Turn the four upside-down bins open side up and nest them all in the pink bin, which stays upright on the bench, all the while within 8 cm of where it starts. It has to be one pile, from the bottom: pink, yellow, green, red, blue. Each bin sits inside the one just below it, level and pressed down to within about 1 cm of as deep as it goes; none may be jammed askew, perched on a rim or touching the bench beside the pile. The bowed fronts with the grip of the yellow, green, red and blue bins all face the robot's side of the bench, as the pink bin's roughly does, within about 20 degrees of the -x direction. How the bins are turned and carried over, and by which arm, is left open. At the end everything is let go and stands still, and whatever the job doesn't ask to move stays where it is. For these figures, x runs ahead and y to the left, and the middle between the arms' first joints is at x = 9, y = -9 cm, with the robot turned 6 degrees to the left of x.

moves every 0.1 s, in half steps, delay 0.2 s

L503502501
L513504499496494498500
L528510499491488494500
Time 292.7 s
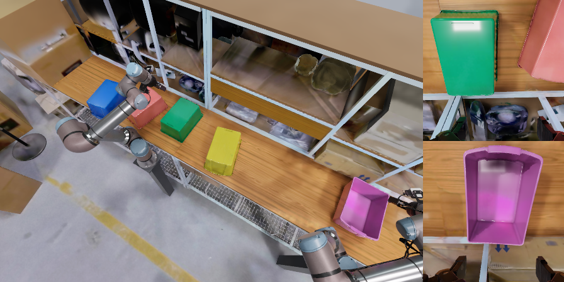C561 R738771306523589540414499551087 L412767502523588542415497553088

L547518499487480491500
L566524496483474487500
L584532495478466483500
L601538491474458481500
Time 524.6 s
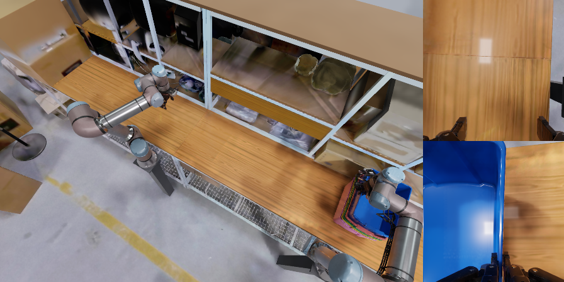C561 R715799326514599500418512556008 L424792483500600500452500412088

R509550504495500508491
R509550504495500508491
R507552503497500507491
R505552504
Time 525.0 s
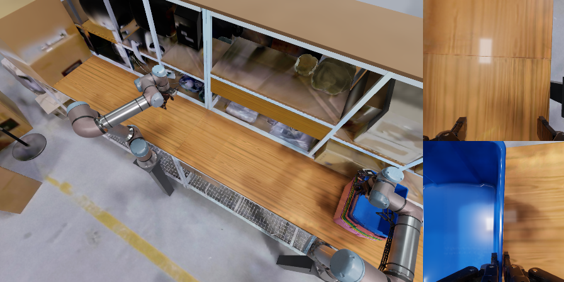C561 R716805327511599498418510556008 L424792483500600500452500412088

R504544502
R503538501
R502534499
R500526500
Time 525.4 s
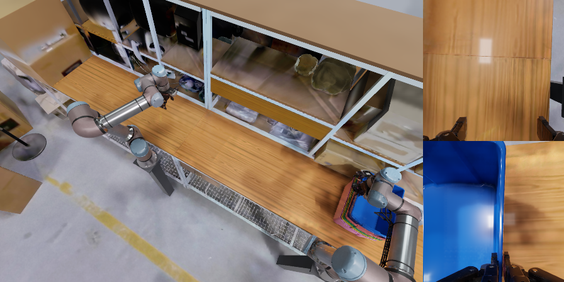C561 R717811328509600497417509556008 L424792483500600500452500412088

R499522498
R499516498500500500523
R499510498500500500523
R499508498500500500523
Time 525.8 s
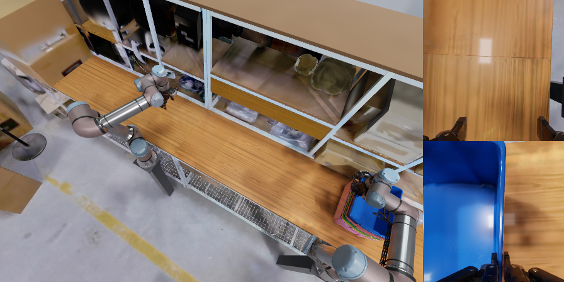C561 R717813328509600497417509556008 L424792483500600500452500412088

R499506498500500500523
R499504498500500500518
hold
hold
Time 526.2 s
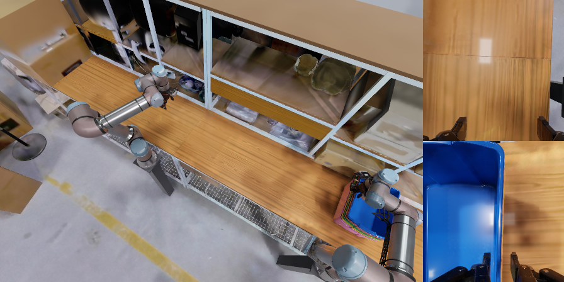C561 R717814328509600497417509556031 L424792483500600500452500412088

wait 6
R500488500
R500476500
R501470502
R501462502500500500537
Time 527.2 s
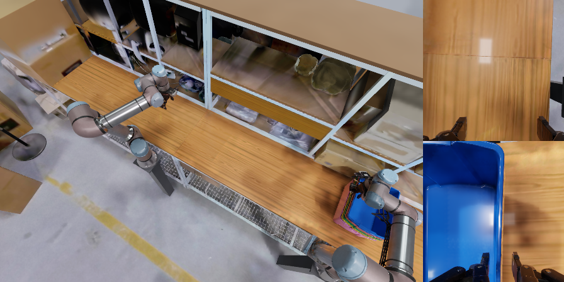C561 R717814327509600497417509556031 L424792483500600500452500412088

R501458502500500500537
R500454500500500500537
R500452500500500500537
R500450500500500500527
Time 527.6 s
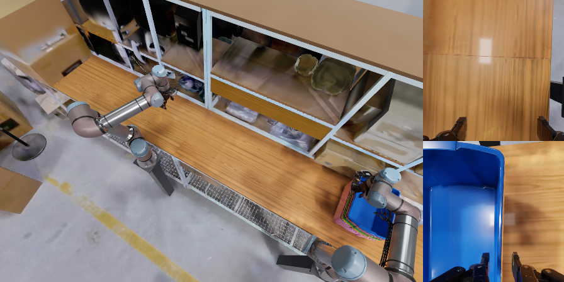C561 R717809328509600497417509556041 L424792483500600500452500412088

R500450500500500500513
R500452500
R500464500
R500474500
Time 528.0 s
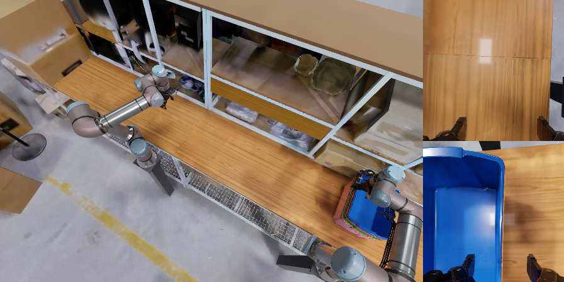C561 R717804327509600497417509556068 L424792483500600500452500412088

R501486502
R501492502
R501496502
hold
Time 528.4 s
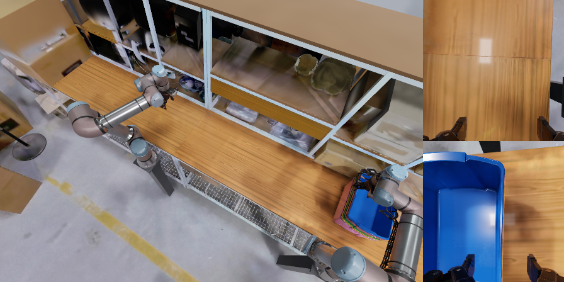C561 R717801327509600497417509556068 L424792483500600500452500412088

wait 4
R488496500500502496500
R478492502500502488500
R469488503501504483500
R462484503501504478500
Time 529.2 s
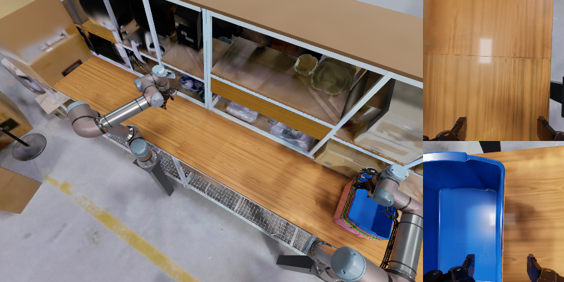C561 R717800328510599497418510556068 L424792483500600500452500412088

R459484502501504478500
R459484502500504477500
R457482503500504477500
R457482503500504477500
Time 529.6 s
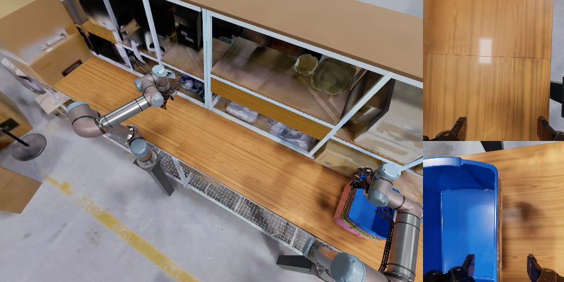C561 R712798328518598496420517557068 L424792483500600500452500412088

R455482504501504476500
R457482503501504476500
R457482503501504476500
R457482503501504476500
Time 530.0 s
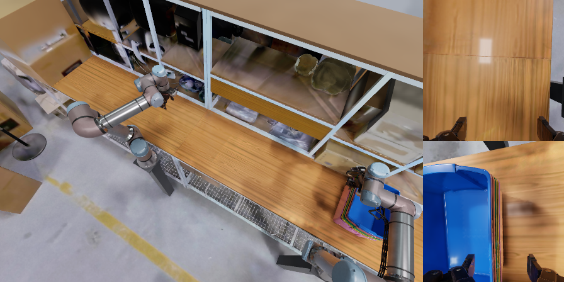C561 R708796329527596496422524558068 L424792483500600500452500412088

R456482502500504477500
R456482502500504477500
R459484502500504477500
R457482503500504477500
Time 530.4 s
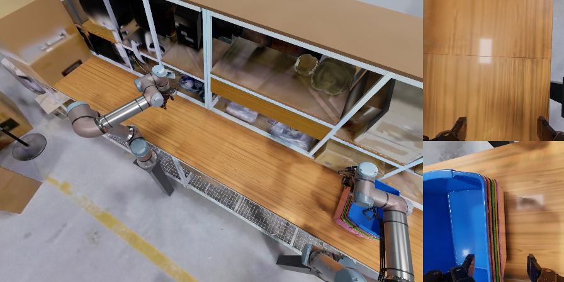C561 R702794329537593495427532560068 L424792483500600500452500412088

R458482505501504476500
R455482504501504476500
R455480504501504476500
R458482505500504477500
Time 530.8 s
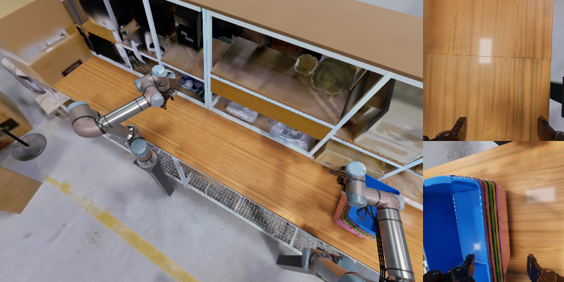C561 R698792329545589495431539561068 L424792483500600500452500412088

R458482505500504477500
R457482503500504477500
R457480503500504477500
R455480504501504476500
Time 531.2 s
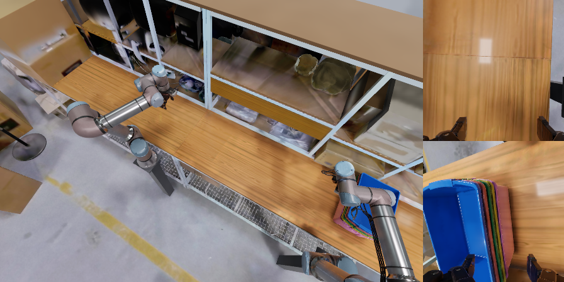C561 R692790330555584493437546562068 L424792483500600500452500412088

R457480503501504478500
R458482505501504478500
R460482504501504478500
R462482503501504478500
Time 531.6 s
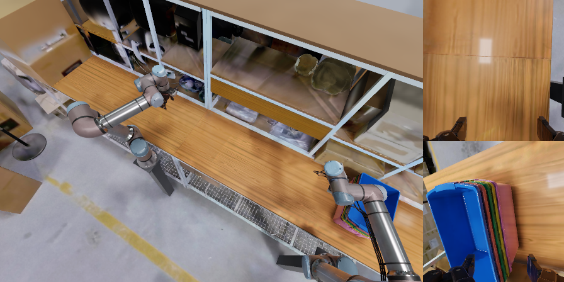C561 R688788330561579493442551563068 L424792483500600500452500412088

R464484503501504478500
R466484502500504481500
R469486503501502483500
R473488503500502486500
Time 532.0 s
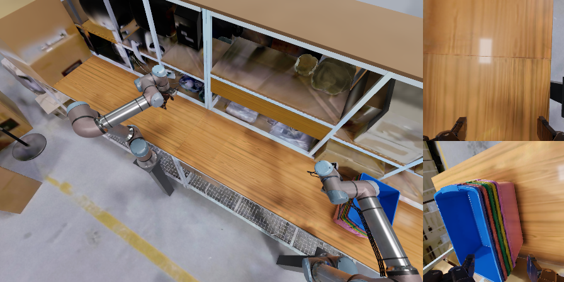C561 R682785331569572491449557564068 L424792483500600500452500412088

R475490502501502487500
R479490501500502488500
R479492501500502488500
R482492502500502488500
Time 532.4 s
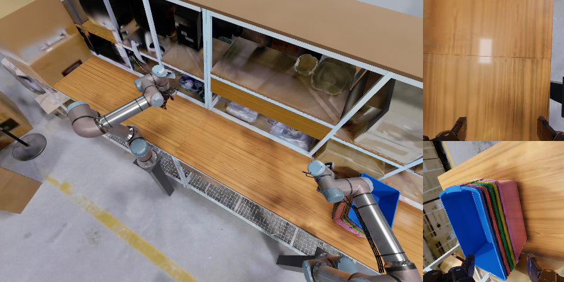C561 R679784331573568491453560565068 L424792483500600500452500412088

R482492502499502491500
R484494501499502491500
R487494501500502493500
R487494501500500493500
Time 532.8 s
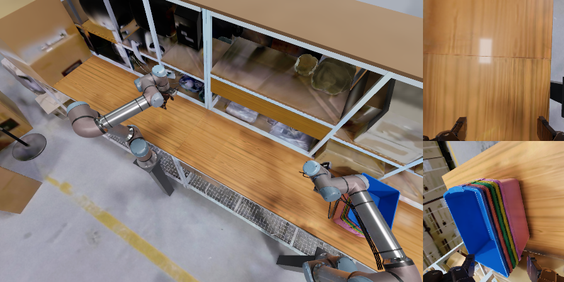C561 R677783331576565490456562565068 L424792483500600500452500412088

R488494500501500494500
R489496502501500494500
R491496501
R491496501500502496500
